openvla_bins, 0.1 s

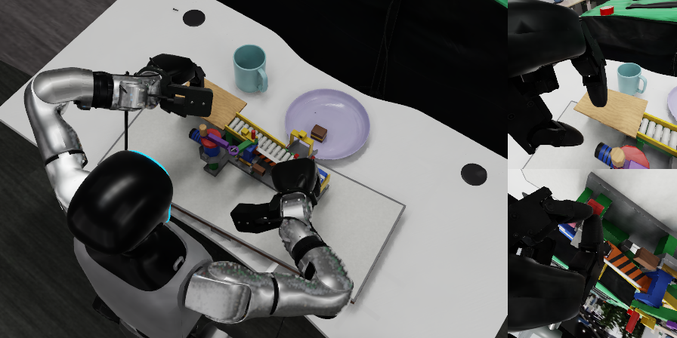R 78 50 1438, 17 34 93, -33 -87 38, 0, tips -7 82 126, -5 91 125, -48 45 62. L -128 -128 1414, 13 57 81, -57 71 -40, 37, tips 5 -65 132, 5 -107 131, -40 -46 63. Camera 1383, 0 -50 -86

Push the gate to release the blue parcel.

128 128 128 128 128 128 0 128 128 128 128 128 128 128 128 128 128 128 128 128 128 128 109 128 128 128 128 128 128 128 128 128
